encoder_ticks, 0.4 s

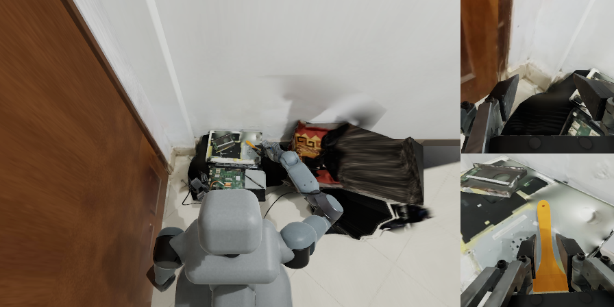R joints -25 53 -22 64 40 -14 -26, 663 -141 248, 59 58 -57, 70 -72 -1, 25. L joints 76 -72 6 -118 -27 -4 -72, 435 218 363, 83 46 -31, 54 -80 27, 65. Camera -111 -15 1631, 47 2 -88, 0 -100 -2
1761,2652,1796,2779,2500,1891,1753,25,2913,1224,2117,711,1739,2006,1232,65

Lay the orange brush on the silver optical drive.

1762,2638,1803,2810,2505,1873,1759,0,2913,1224,2117,711,1739,2006,1232,64
